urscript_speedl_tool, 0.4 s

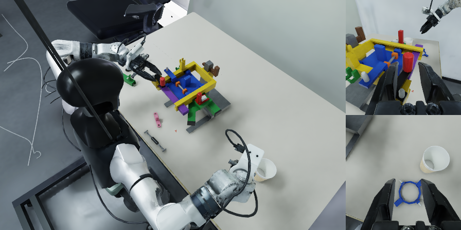R 216 649 211, 36 76 55, 85 -1 -53, 33. L -57 563 505, 84 16 -52, -53 2 -85, 28. Camera 824, 0 85 52, 100 0 0

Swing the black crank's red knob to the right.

speedl(in_tool([0.000, 0.000, 0.000, 0.00, 0.00, 0.00]), a=5) # right
rq_move(154) # right
speedl(in_tool([0.001, -0.001, 0.032, 0.00, 0.00, 0.00]), a=5) # left
rq_move(165) # left
